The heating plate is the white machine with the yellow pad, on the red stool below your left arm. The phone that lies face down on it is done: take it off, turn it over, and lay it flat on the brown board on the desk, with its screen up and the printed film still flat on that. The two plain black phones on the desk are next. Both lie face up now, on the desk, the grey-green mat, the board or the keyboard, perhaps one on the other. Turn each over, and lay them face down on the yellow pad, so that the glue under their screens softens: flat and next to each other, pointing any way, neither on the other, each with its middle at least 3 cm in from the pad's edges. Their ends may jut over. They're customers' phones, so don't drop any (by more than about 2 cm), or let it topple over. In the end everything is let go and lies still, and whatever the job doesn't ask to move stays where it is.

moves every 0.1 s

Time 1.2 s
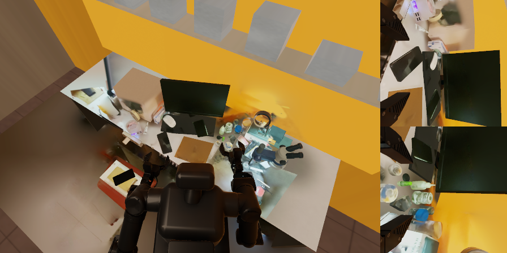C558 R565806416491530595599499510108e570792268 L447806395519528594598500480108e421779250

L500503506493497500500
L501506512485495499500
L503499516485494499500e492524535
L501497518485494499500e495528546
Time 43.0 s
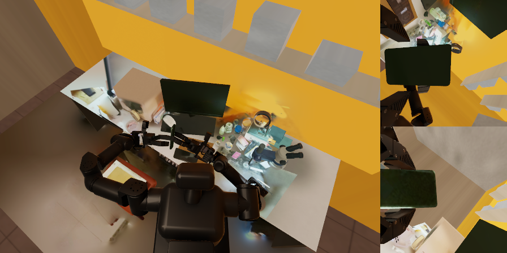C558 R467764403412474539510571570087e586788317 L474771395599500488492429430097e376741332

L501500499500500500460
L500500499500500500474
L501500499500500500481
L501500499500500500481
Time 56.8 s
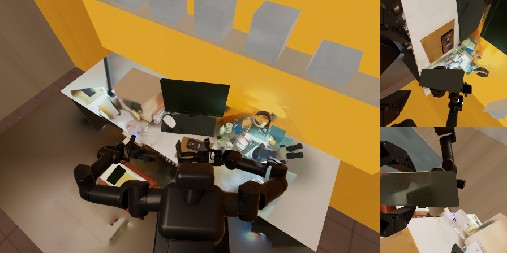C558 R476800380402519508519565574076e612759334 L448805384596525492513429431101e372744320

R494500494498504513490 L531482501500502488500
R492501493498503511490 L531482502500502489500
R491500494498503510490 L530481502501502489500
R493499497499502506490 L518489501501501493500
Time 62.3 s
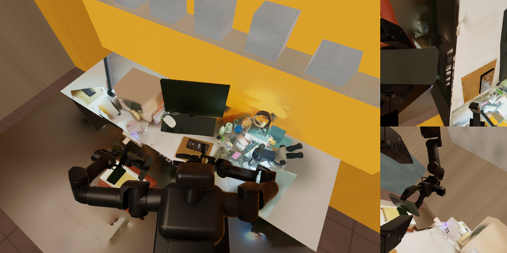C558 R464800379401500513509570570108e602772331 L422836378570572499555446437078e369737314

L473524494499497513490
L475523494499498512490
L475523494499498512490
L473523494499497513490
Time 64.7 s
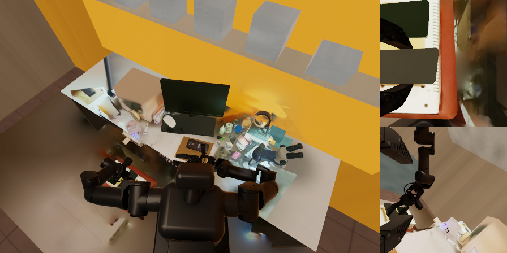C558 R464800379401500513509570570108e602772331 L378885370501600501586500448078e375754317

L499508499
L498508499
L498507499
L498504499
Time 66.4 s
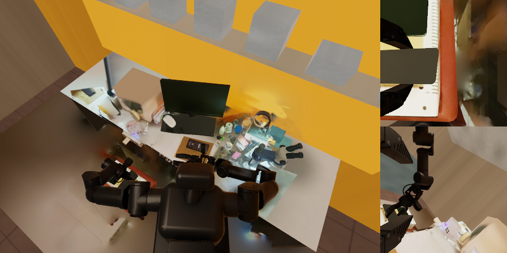C558 R464800379401500513509570570108e602772331 L378888370501600501586500448078e376756318

L499501499499500501513
L499500499500500501510
L498499499500499501505
L499479499
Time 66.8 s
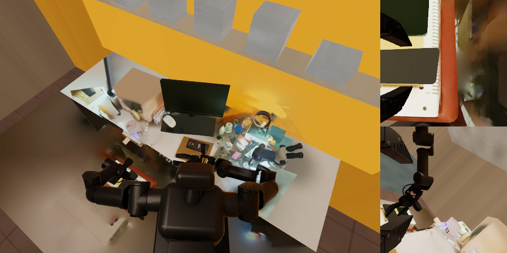C558 R464800379401500513509570570108e602772331 L378887369500600500586500449089e375754317

L500460500
L499450505
L502451504
L502471503
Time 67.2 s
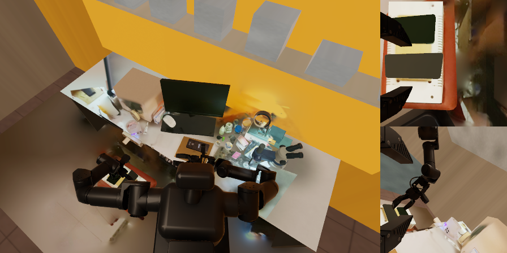C558 R464800379401500513509570570108e602772331 L377869369500600500586500449089e370743314

L502490503
L502499500
hold
hold
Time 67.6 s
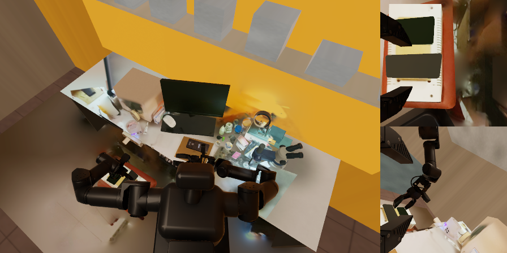C558 R464800379401500513509570570108e602772331 L377868369500600500586500449089e370741314

hold
hold
hold
hold
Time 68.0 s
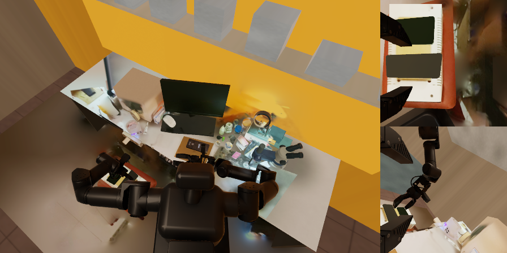C558 R464800379401500513509570570108e602772331 L377868369500600500586500449089e370741314

hold
hold
hold
hold
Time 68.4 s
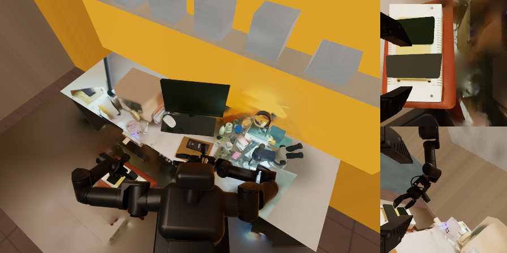C558 R464800379401500513509570570108e602772331 L377868369500600500586500449089e370741314

hold
hold
hold
hold
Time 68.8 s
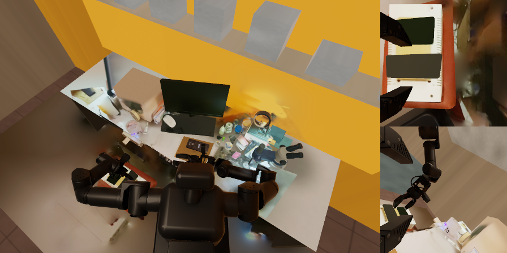C558 R464800379401500513509570570108e602772331 L377868369500600500586500449089e370741314

done
